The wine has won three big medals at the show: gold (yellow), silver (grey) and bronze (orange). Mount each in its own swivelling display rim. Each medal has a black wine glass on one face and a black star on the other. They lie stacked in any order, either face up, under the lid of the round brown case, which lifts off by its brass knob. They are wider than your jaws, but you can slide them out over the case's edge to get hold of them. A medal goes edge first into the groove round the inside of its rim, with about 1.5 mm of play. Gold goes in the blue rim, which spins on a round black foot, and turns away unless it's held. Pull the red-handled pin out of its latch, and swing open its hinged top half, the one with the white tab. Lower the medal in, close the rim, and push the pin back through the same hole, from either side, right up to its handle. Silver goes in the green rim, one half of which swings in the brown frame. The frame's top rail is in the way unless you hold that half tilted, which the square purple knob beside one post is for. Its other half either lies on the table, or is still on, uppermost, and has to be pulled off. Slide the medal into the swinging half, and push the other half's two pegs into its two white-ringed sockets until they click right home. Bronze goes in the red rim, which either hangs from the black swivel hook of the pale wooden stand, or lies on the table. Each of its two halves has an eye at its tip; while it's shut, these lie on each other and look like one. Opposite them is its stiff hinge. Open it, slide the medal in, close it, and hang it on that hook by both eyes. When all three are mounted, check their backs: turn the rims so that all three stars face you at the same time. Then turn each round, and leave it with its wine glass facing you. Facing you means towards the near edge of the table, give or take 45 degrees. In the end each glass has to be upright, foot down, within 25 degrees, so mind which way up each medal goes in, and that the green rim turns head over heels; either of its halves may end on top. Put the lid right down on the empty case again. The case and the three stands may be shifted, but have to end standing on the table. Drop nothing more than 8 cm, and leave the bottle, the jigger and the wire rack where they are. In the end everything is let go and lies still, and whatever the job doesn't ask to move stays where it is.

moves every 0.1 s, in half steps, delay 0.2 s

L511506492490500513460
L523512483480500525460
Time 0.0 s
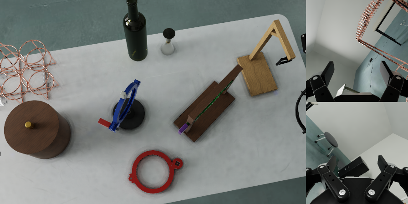C572 R627684379504489599556418489088e610666260 L369681338472493596456413481088e411660224

L526512476477502531462
L522512475477502531481
L522512475477504531492
L524510475477504531500
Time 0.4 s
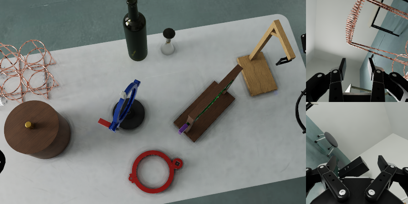C572 R627684379504489599556418489088e610666260 L374683336473501596471404493043e407656219

L524512475477504531500
L526512478477506531500
L525508480477506529500
L525506480477508529500
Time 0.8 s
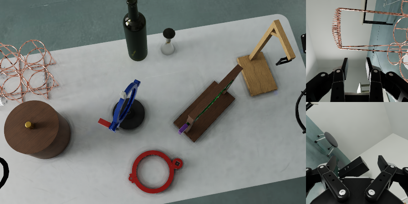C572 R627684379504489599556418489088e610666260 L380687331475512596494401510038e404650214

L526508478477508529500
L524508477479508531500
L526508478479510529500
L525508480477510529500
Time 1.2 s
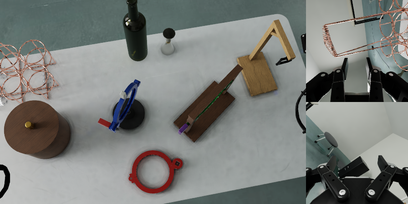C572 R627684379504489599556418489088e610666260 L385689327476522595516405526038e402644211

L525506480479512529500
L527504480479512529500
L524508477479512529500
L527504480480514527500
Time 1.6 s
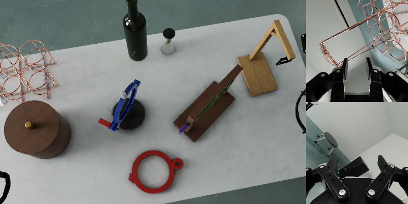C572 R627684379504489599556418489088e610666260 L391692322478533592538416539038e401639209

L525506480480514527500
L527504480480516527500
L527508480480516525500
L527506480480516525500
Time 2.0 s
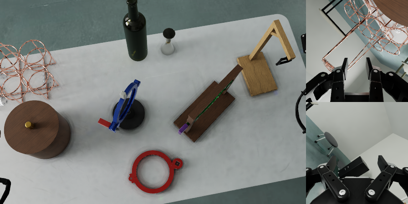C572 R627684379504489599556418489088e610666260 L397694318479542588558433546038e401634209

L528508478480518527500
L527506480480520525500
L527508480480520525500
L527508480480520525500
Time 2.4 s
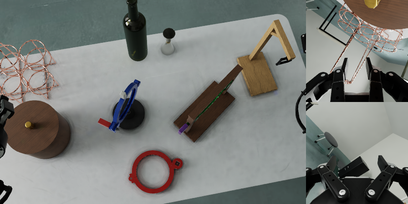C572 R627684379504489599556418489088e610666260 L403696314481552584575453546038e401631208

L530510478480520523500
L527510480480520523500
L527512480480522523500
L527514480480524523500
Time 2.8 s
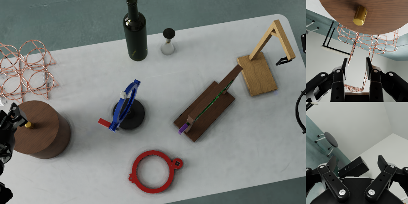C572 R627684379504489599556418489088e610666260 L408699310483561578588474539038e401629209

L527520482481522521500
L522522487483518516500
L520522491488516512500
L511520496495510507500
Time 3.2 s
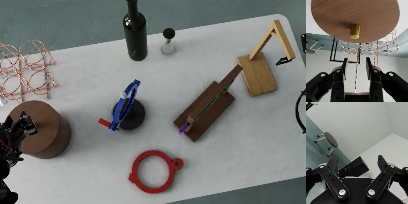C572 R627684379504489599556418489088e610666260 L413702306484568571596494527038e401628210

L504518499
L502518498e504496513
L500518498e504494515
L503510505
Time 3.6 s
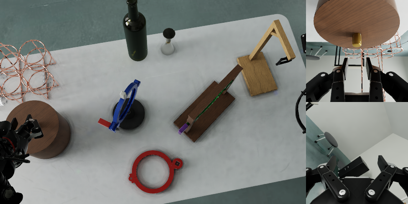C572 R627684379504489599556418489088e610666260 L415706305485570569598499522038e402628212

L501512504
L502512500
L500508498
hold
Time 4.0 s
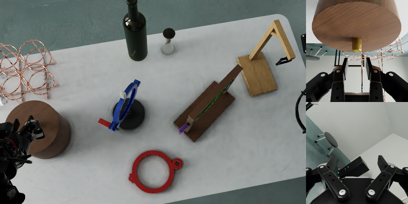C572 R627684379504489599556418489088e610666260 L415709305485570570598499522038e402628214

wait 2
L500514498498500502500
L500522498
L503524496
L500516498
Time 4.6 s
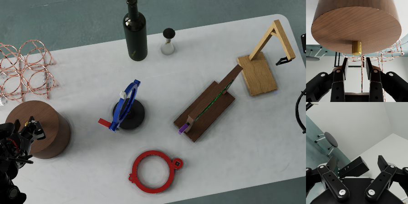C572 R627684379504489599556418489088e610666260 L415710305485570569598500522038e403629215

L500512498
L500512498
L502516498
L502518498
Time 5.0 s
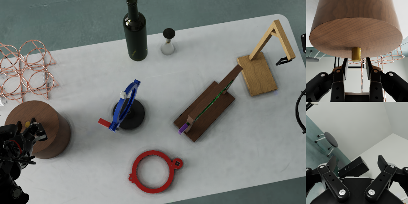C572 R627684379504489599556418489088e610666260 L415713305485571569598500522038e403630216

L500516498e504496513
L500510498e504494511
L501496506
L501496504
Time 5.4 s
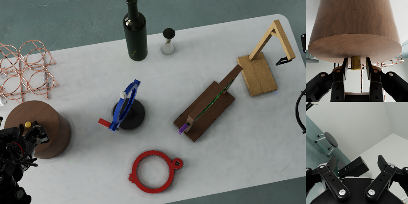C572 R627684379504489599556418489088e610666260 L415717304485571569598500522038e403631217

hold
L502498502500500500462
L502498502500500500462
L502500500500500500475
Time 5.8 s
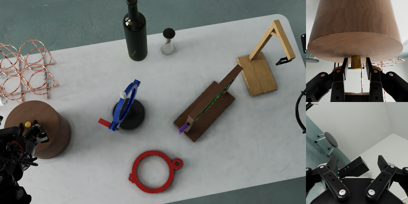C572 R627684379504489599556418489088e610666260 L415717304485571569598500522032e403630218

L500500500500500500482
L500500500500500500482
L500500500500500500482
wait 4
L500474500
L500450500
L487436494510498498490
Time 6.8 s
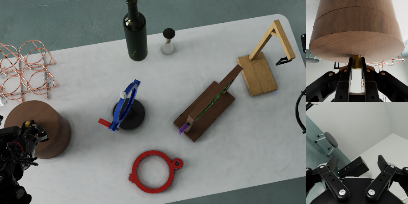C572 R627684379504489599556418489088e610666260 L415716304485571569598500521019e403630217

L476438486519494495490
L457462465523488493490
L447482452526486492490
L453502449515488492490
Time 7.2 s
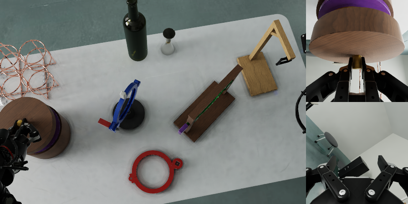C572 R627684379504489599556418489088e610666260 L413705303485565575597496523019e402626210

L455506449511490496490
L453506447513490496490
L447512437511488496490
L451514436507490497490
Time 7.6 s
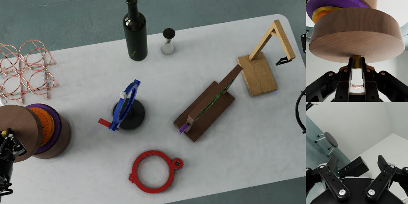C572 R627684379504489599556418489088e610666260 L405704294483555581595487529019e401624200

L455516433502490498490
L455518435502490500490
L463524434498494502490
L470530431493496503490
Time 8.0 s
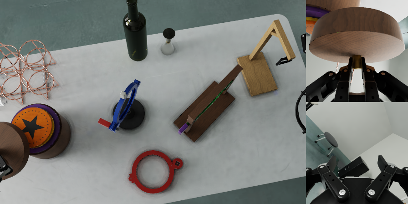C572 R627684379504489599556418489088e610666260 L396706282479552583592483534019e401623193

L474528433491496503490
L489536438487500504490
L501544439483504506490
L509546443483506506490
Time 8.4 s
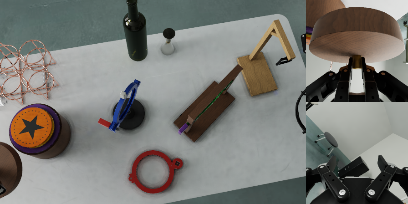C572 R627684379504489599556418489088e610666260 L391712269476555580592486537019e401622190

L525548457483510504490
L539554467483514504490
L547554473483518504490
L552556479486518502490
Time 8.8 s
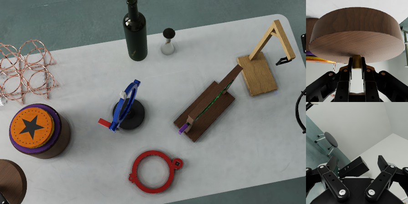C572 R627684379504489599556418489088e610666260 L394721259478563574594495533019e401623191

L548552489488516502490
L543546494492514501490
L531532497494510499490e497526504
L519530497496506499490e498526498
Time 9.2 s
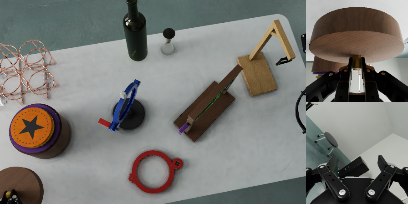C572 R627684379504489599556418489088e610666260 L403732256485569571598500522019e400628196

L506532487
L506532489
L508520501500504500490
L504518501
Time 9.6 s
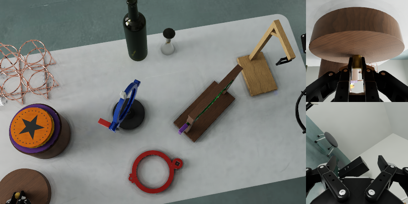C572 R627684379504489599556418489088e610666260 L406737256487571569598500518019e400633198

L502516498
L503516496
L503516496e500516488
L500516498e500516484
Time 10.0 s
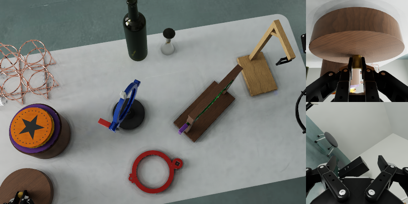C572 R627684379504489599556418489088e610666260 L407741256488571570599500517019e400637199

L498514490
L499508490
hold
hold
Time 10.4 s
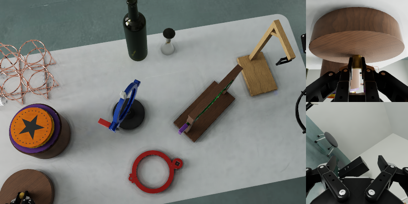C572 R627684379504489599556418489088e610666260 L407743256488571569599500517019e400639198

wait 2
R477484503495488505460 L502500500500500500518
R454466507490478513460 L500500500500500500518
R445450502488474514460 L502472500500500500515
R440450495486472514478 L502446502
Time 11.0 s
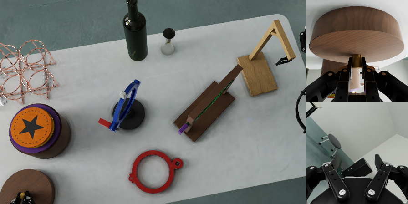C572 R622683380498492600559419495067e612665259 L407743256488571570599500517026e400638198

R437460487486474514490 L521448511495508503500
R440468481486478512500 L543464521489518506500
R450478480489482508500 L549476524489518506500
R451480476488486510500 L551486526491518507500
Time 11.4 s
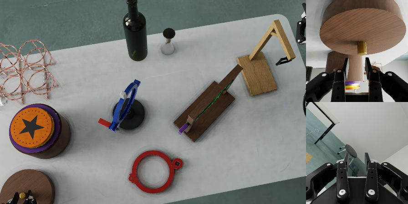C572 R609675379479502598567427515036e621660255 L411736256491573567599502512035e400632196

R446486472486486512500 L561498523489522506500
R440488469486484510500 L573502527489524504500
R444492467486486510500 L573502529491524505500
R441494463484486512500 L574504529491524505500e500532526
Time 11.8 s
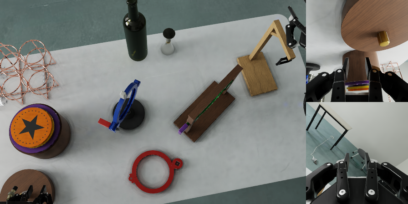C572 R597671374468509594570435530036e625657252 L422734261496579562600507497035e400632198

R439496461484486512500 L576504530489524504500e503534531
R441496459484486512500 L576510519488524502500
R442500457484488512500 L577506524490526502500
R442502457484488512500 L575504527491526503500
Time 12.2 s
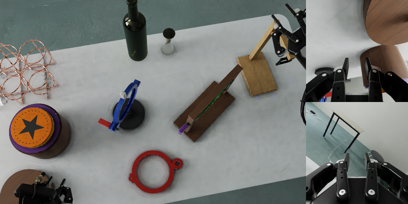C572 R584670366457516589572446544036e628655249 L436736266503583555597510480035e400637204

R465502475491492507500 L548500519496516501500
R468504473489494506500 L546500519496514501500
R457506463484494512500 L558504521491520503500
R442506455484490514500 L574502529491526503500
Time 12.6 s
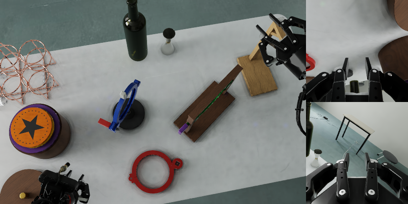C572 R574671359450521584572456554036e629655247 L449737269509587549593510466035e402642212

R468504473491494507500 L547500521496516501500
R468506471489496506500 L548500519496516499500
R457508461482494510500 L558504521494522501500
R443510451480492513500 L575500527494526501500
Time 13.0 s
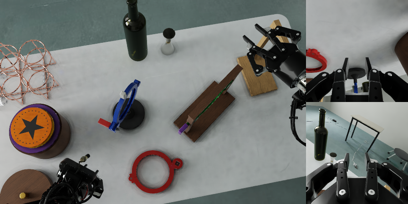C572 R565672352444525579572467561036e630655246 L459737273514589543588509453035e406645221

R452510456482494511500 L577500528492528501500
R454512459484494512500 L577498528492528501500
R455512461484494512500 L574498529494526501500
R462510468487494508500 L575500527494528499500
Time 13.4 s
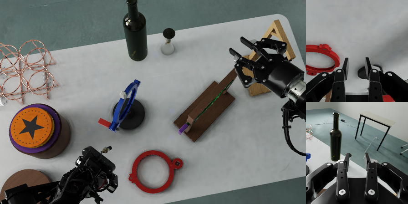C572 R556674344439530573571481568036e630656246 L472738278520592535578506438035e412648231

R471506475489496506500 L575502525494528499500
R477504480491498507500 L571502525494526499500
R484502487495498503500 L564508522496524499500
R495502495 L550514518496522499500
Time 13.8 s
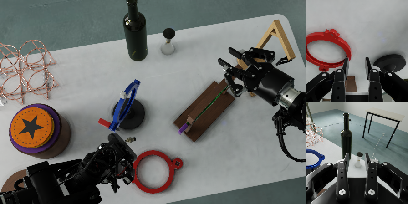C572 R549675338435533568570492571036e630657246 L487739283526593526565502424035e421649242

L541516512496518499500e544492533
L531512511498514502500e538488528
L523504509500510502500
L511510506
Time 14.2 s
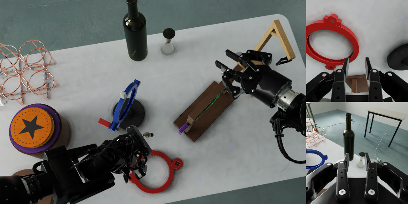C572 R548676337434533567570493572036e629658246 L497741285530593519554499416035e429649248

L502516502
L498518498
L501518496
Re504490503 L500516498
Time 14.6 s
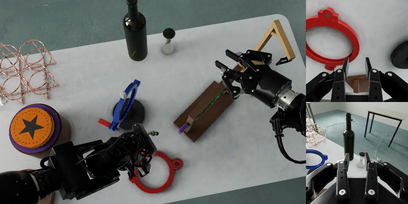C572 R548676337434533567569493572036e629657246 L499743287530594518551500414035e433649251

Re504488503 L500516498
L498514498
L499508496
L498504498
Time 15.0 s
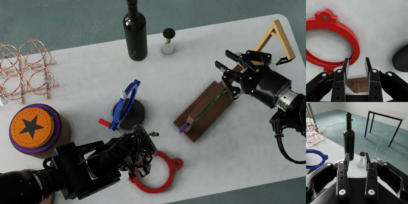C572 R548676336434533567569493572036e630657246 L499746287530594518551500414035e434650251

hold
hold
hold
hold
hold
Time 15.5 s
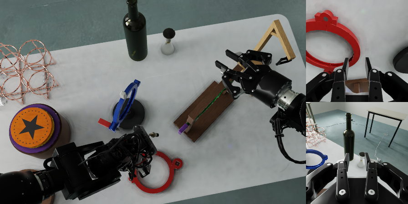C572 R548676337434533567569493572036e630656246 L499746287530594518551500414035e434651251

hold
L498510500
L498516500
L498518498
L500510500
L500510500
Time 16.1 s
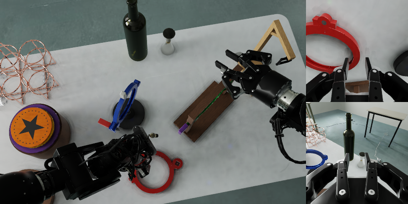C572 R548676337434533567569493572036e630656246 L499749287530594518551500414035e434652251

L500512500
L498514498498500500500
L500514500
L500508502
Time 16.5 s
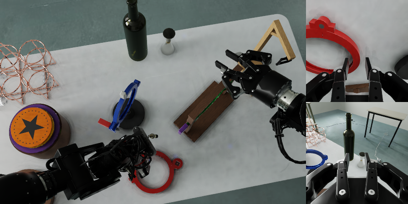C572 R548676337434533567569493572036e630656246 L498751286530594518551500414035e435653250

hold
hold
hold
L500500500500502500464
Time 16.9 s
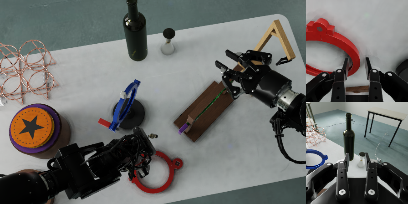C572 R548676337434533567569493572036e630656246 L498752287530594517551499414035e436654250

L500500500500502500464
L500498500500500500477
L500498502500500498486
L500498500500500500486
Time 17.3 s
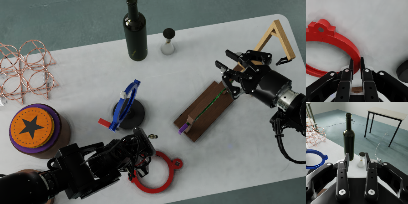C572 R548676337434533567569493572036e630656246 L498753286530594517551499414015e436654250

L498500502500500500486
hold
hold
hold
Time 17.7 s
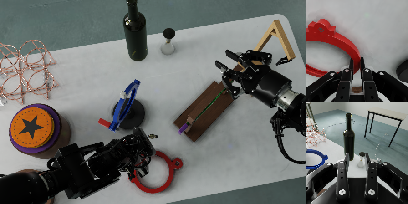C572 R548676337434533567569493572036e630656246 L498752286531594517551499414015e436654250

hold
L500476500
L500452500
L497436508507494491490
L492434511515490484490
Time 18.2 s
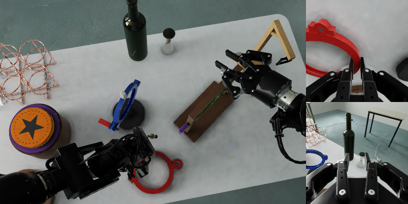C572 R548676337434533567569493572036e630656246 L498750286531594516551498414015e434652250

L480442511517486478490
L474448512518484474490
L463446517516482474490
L461440520518482474490
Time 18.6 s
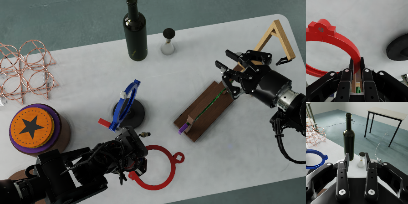C572 R548676337434533567569493572036e630656246 L498737288541587528556500417015e424648245

R480504485493498505500 L460438522518482476490
R460508470486494510500 L461440520515482478490
R460508470489494508500 L471456516510488485490
R458510467485494508500 L471460516510490487490
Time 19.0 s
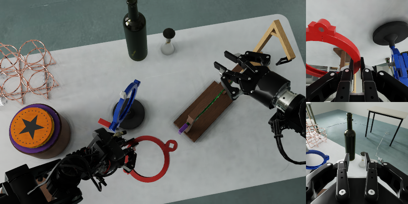C572 R545676335433534566569497572036e630656246 L491724293552573544566499425015e413645234

R448512456480494511500e493502509 L472452522513488484490
R444508455482492513500e492502511 L468452524513486484490
R446508454482492511500 L468454524513486484490
R444508453478492511500 L468450528513486484490
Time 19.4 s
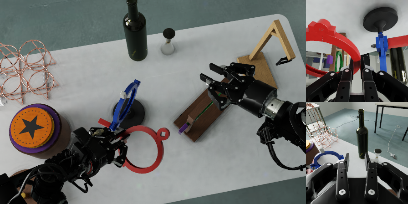C572 R536678327428536559566511574036e628658247 L486714297555563554571498430015e408642227

R443510451480492511500 L470454526512488486490
R444508453480492511500e487500516 L469456530513488484490
R441512447476492511500e487496518 L469458532513486482490
R450504456483492508500 L467462533512486486490
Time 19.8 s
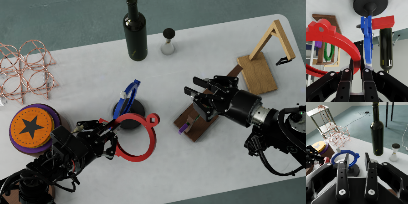C572 R526680318422539550561527575036e625661249 L480704303557551565577495436015e405641222

R446502454482492510500 L471468532510488485490
R443508449478492511500 L470468536513488484490
R443508449478492509500e481502521 L473472534510488485490
R442512455479492507500e476498527 L477482529508490487490
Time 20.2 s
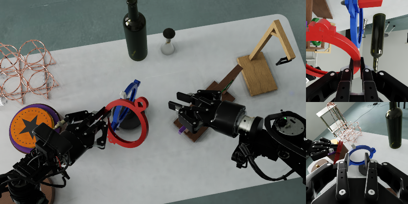C572 R516682309418540540556542572036e622661252 L474696309556538574582492443015e404641219

R443508463483492508500 L484486526508492489490
R444508467483494508500 L489490521505494491490
R465506479489496504500 L496492512505498495490
R469506493e481498517 L501498504
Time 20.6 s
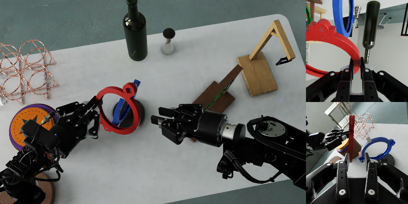C572 R505685301414541530550555567036e617663256 L469692315553528580585488448015e404643219

R469512503e477494521
R467508505498498502500
R473504504
R478504501
